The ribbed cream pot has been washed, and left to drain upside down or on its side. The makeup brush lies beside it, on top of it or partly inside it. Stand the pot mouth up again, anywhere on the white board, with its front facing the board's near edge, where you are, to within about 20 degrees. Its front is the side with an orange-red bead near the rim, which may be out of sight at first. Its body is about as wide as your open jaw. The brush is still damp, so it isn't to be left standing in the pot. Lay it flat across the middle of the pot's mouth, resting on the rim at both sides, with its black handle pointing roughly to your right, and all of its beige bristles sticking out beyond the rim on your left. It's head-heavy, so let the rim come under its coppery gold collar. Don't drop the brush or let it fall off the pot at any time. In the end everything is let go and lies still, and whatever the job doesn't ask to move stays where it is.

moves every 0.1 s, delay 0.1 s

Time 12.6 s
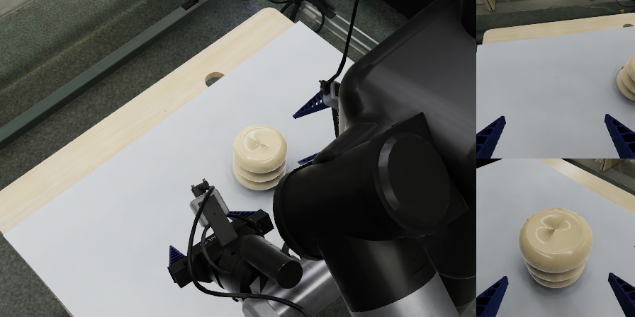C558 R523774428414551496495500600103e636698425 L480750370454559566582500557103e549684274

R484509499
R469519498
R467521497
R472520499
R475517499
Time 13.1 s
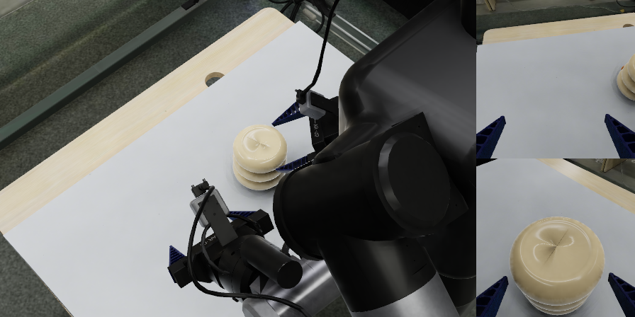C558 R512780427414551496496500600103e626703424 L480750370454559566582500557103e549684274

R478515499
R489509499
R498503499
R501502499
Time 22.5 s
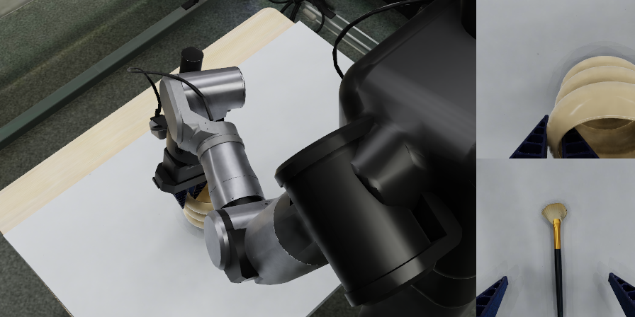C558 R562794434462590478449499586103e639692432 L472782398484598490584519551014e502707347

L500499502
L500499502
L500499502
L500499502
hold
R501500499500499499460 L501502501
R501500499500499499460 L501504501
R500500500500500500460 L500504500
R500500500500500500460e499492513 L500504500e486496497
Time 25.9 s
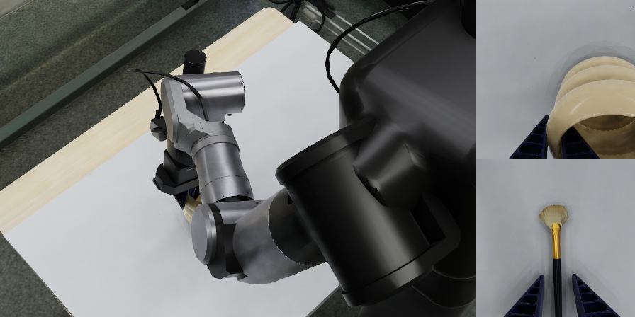C558 R559800434462590477448500585031e632690441 L472785399484598490584519551014e498705347

hold
hold
R501500500500500500469 L500500500500500500518
R501500500500500500469 L500500500500500500518
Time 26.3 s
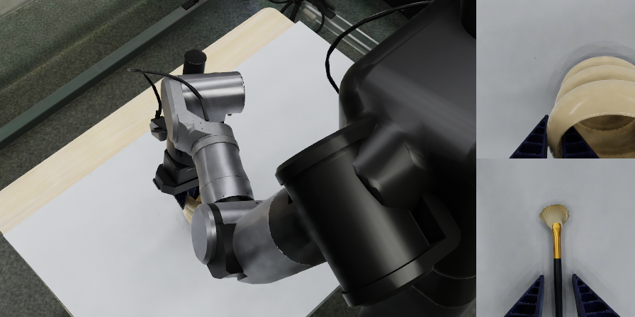C558 R560800434462590477448500585023e632690441 L472785399484598490584519551015e498705347

R501500500500500500484 L502487501500500500514
R502500500500500500494 L505473502e484495496
R502497500500500500494e499494507 L501465503501502500500e477493494
R501494500500500499494e500492509 L494461500501505502500
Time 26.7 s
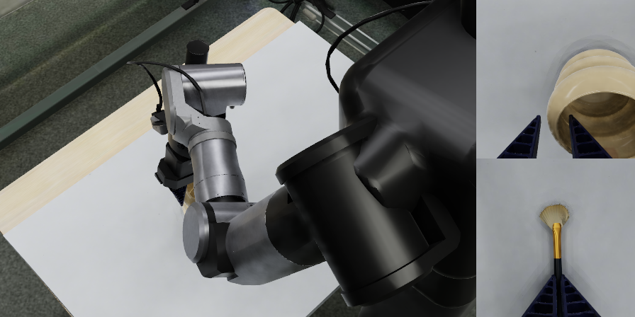C558 R560800433462590477448500585007e633689441 L473778399485598490584518552031e494704345

R495485499 L482465493501508501500
R492478498 L469469486501512500500e467487481
R478473496500498501494 L457474479500514500500e460482473
R467472492500497501494 L452476477500516501500
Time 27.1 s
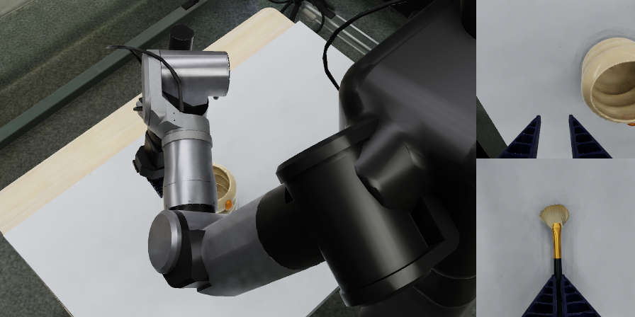C558 R558794432464590476448501585007e632687444 L464764394483598492590518539031e484700339

R452471487501496502494 L451478477501516501500
R446473484501495501494 L452479475501516500500
R441473483500495502494 L452479474500515500500e468469468
R443474484500495502494 L451479475500515501500e469464468
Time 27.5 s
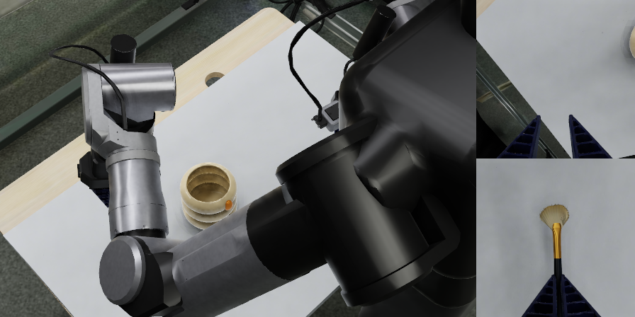C558 R540783426465590475443501582007e622690446 L444755383482598497597518516031e472692327

R445475483500495501494 L470487485500509502500
R445475484501496500494 L492497495
R445477484501496500494 L502501500
R444479483500496501494 L502501500e494491498
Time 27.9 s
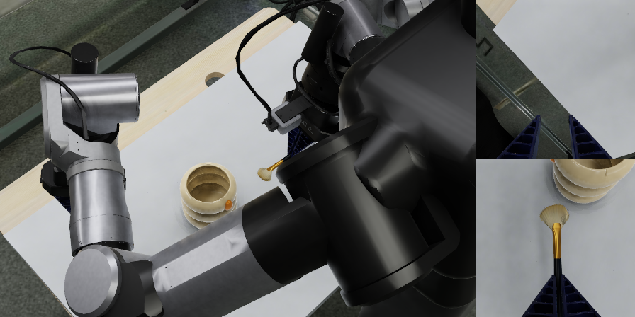C558 R517773417466590472438501578007e602694446 L434751378480598499598520506031e465684319

R444486483500496500494 L502501500e492488498
R443491484500497500494
R447498485501498500494
R452504486501498500494
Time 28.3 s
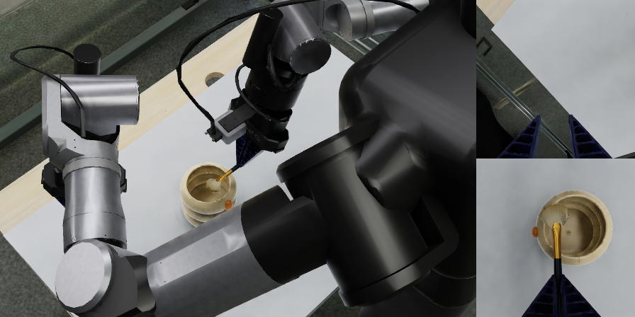C558 R494767409467590470434500575007e579693441 L434751377481598499598519506031e463681319

R466512490
R478518496 Le494490499
R492513500 Le494490499
R498503500
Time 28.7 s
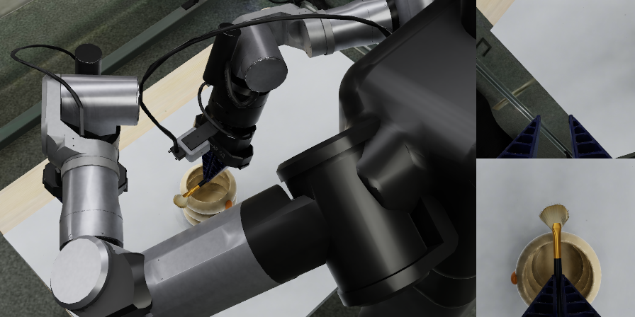C558 R482772404467590470433500574007e566692433 L434751378481598500598519506031e462679318

hold
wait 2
R500503501
R501505502
R502506501
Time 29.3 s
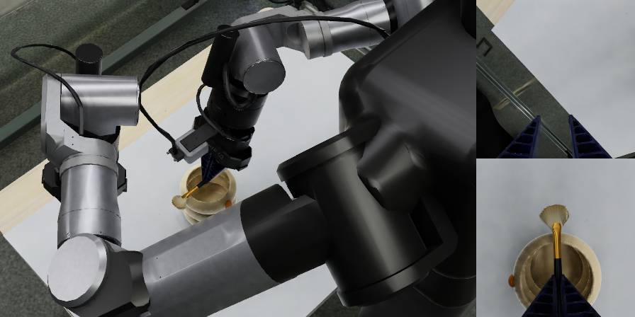C558 R481773404467590470433500574007e565692432 L434751378481598499598519505031e462678318

R502506500
R501506499e496495504
R500505499e495493505
R500504503
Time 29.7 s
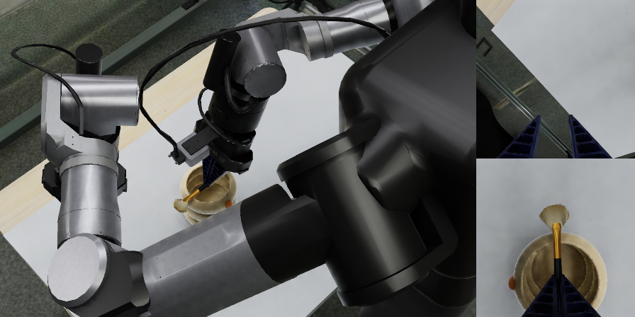C558 R482775404467589470433500574007e565691433 L434751378481598499598519505031e462678318

R500500500
R500500500
hold
hold
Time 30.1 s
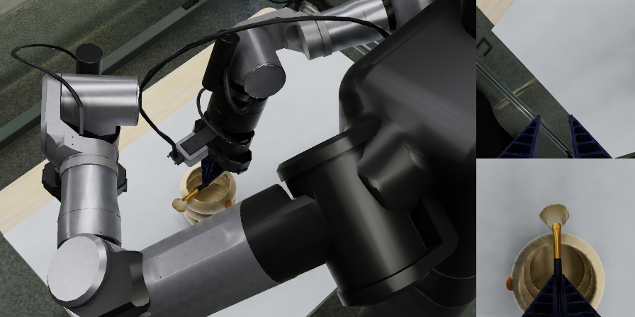C558 R481775404467590470433500574007e564690433 L434751378481598499598519505031e462678318

hold
R500500500500500500524
R500500500500500500524
R500500500500500500517
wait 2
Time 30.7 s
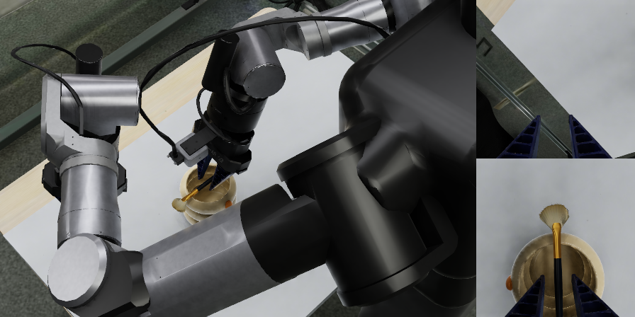C558 R481775404467590470433500574029e564690433 L434751378481598499598519505031e462678318

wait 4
R501491501
R502482501
R502472504
R503467505
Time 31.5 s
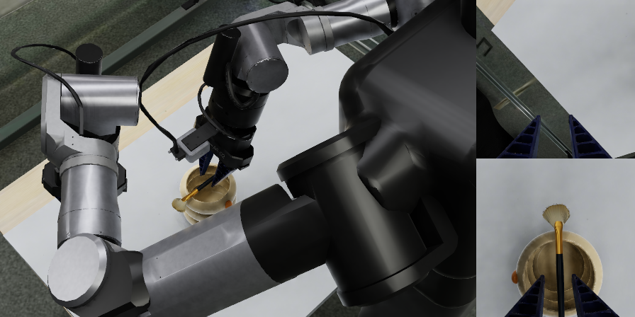C558 R483770404468590470433500574030e565689436 L434751378481598499598519505031e462678318

R505462507
R507458507
R503473505e505488516
R499490500e501493507
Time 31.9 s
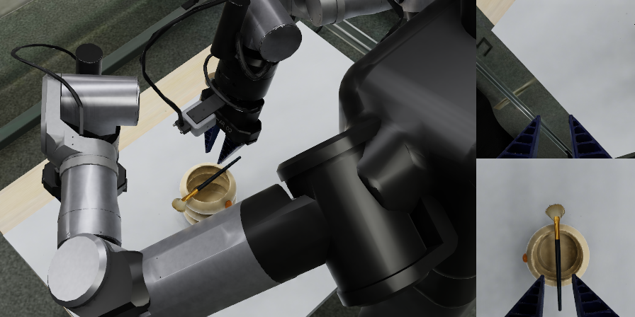C558 R485756407468590470433500574030e568685443 L434751378481598499598519505031e462678318

hold
hold
hold
hold
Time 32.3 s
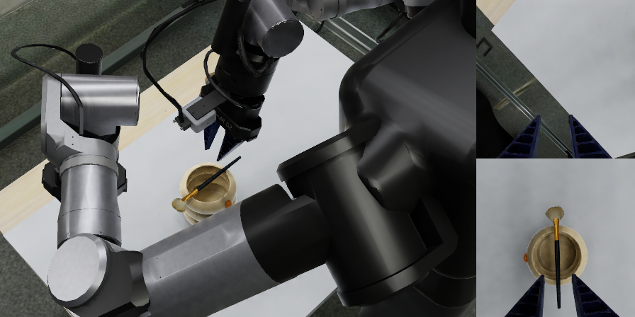C558 R485755407467590470433500574030e568684444 L434751378481598499598519505031e462678318

hold
hold
hold
hold
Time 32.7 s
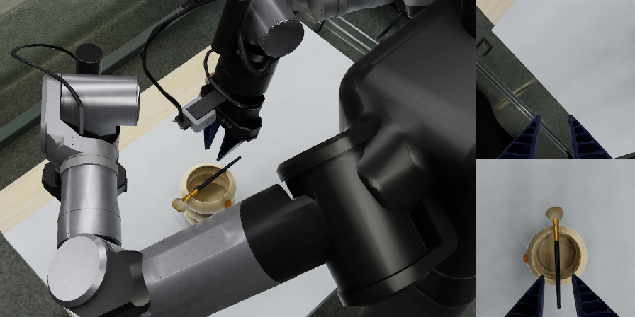C558 R485755407467590470433500574030e568684444 L434751378481598499598519505031e462678318

hold
hold
hold
hold
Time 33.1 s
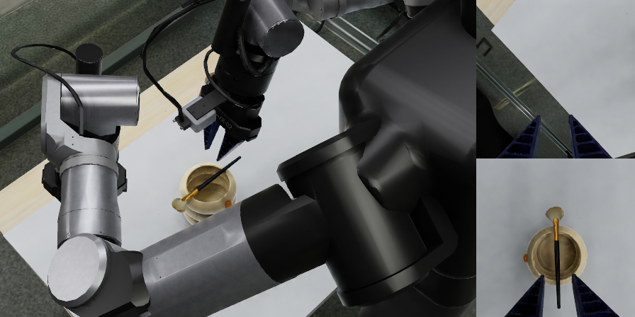C558 R485755407467590470433500574030e568684444 L434751378481598499598519505031e462678318

hold
hold
hold
hold
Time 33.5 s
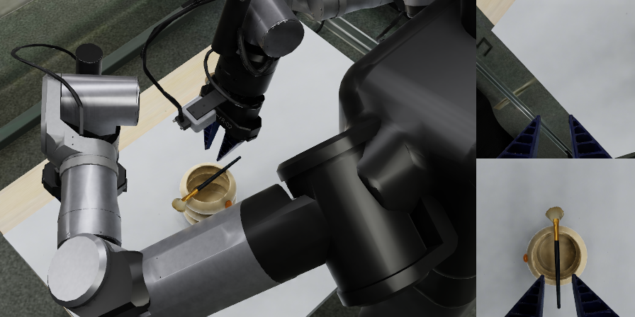C558 R485755407467590470433500574030e568684444 L434751378481598499598519505031e462678318

done
